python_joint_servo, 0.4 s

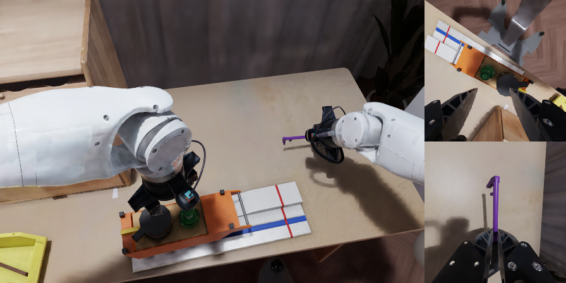R joints -5 -29 -25 -75 16 7 29, 553 -377 62, 49 10 -87, 87 -3 49, 8. L joints -31 -65 31 -108 -29 13 -66, 348 38 218, 0 0 -100, -57 82 0, 59. Camera 88 -12 817, 54 -8 -84, -14 -99 0
right.servo_j([-0.093, -0.511, -0.438, -1.301, 0.282, 0.124, 0.511])
right.gripper.move(0.008)
left.servo_j([-0.534, -1.133, 0.540, -1.885, -0.510, 0.228, -1.156])
left.gripper.move(0.059)

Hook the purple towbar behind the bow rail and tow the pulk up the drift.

right.servo_j([-0.039, -0.396, -0.450, -1.591, 0.233, 0.307, 0.496])
right.gripper.move(0.000)
left.servo_j([-0.569, -1.061, 0.560, -1.922, -0.492, 0.193, -1.175])
left.gripper.move(0.060)
